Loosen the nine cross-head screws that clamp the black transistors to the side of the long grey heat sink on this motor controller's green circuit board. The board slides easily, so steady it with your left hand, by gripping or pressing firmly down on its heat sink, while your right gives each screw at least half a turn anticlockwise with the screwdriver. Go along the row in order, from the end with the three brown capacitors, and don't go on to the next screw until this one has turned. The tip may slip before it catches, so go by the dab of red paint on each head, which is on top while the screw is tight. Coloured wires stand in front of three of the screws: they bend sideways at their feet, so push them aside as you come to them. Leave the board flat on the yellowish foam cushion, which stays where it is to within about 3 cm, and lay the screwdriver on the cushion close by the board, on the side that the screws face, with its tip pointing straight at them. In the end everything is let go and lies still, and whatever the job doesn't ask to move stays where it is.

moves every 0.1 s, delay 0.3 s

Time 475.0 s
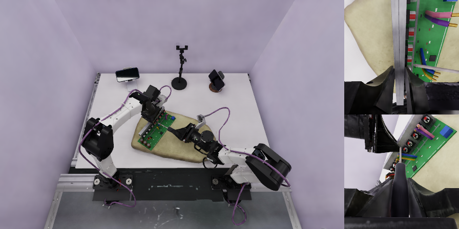C560 R503713347427515567544585530024 L469722371516596523580501440017

R509518490512492484490 L491539456476501509490
R506523489515491481490 L491539456476501509490
R505525489522489477490 L491539457477501509490
R504522490529488473490 L491539456476501509490
R503519491534487471490 L491539456476501509490
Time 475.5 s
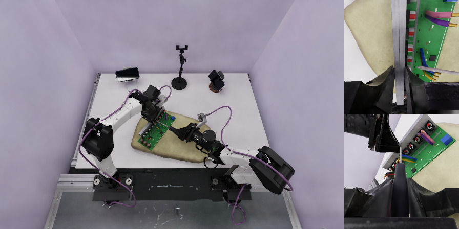C560 R504712347425513565550576542024 L469722371516596523580501440017

R502516491537486470490 L492539457476501509490
R501515489529489476490 L491539456476501509490
R498515485520490482490 L491539456477501509490
R497514483512493488490 L491538456477501509490
R497514484508495491490 L491539456476501509490
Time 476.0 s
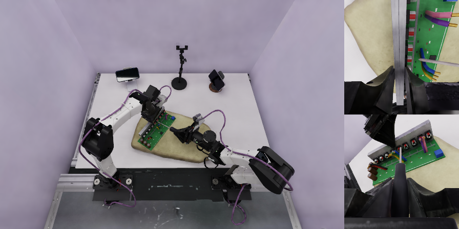C560 R506714347422512562561539569024 L469722371516596523580501440017

R498514484506496492490 L492539457476501509490
R497514483505496492490 L491539456476501509490
R497514482504495493490 L491539456476501509490
R496514481503495493490 L491538456477501509490
R496514481503495494490 L491539456476501509490
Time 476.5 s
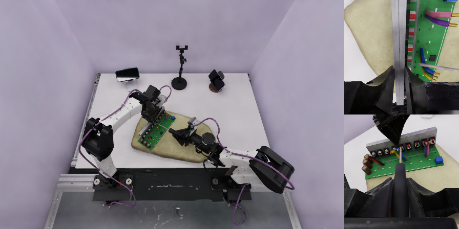C560 R504714345421511560561523576024 L469722371516596523580501440017

R495514480503494494490 L491539456476501509490
R495514479503494493490 L491539456476501509490
R494514478503493493490 L491539456476501509490
R494514477503492494490 L491539456477501509490
R493514477503492494490 L491539456476501509490
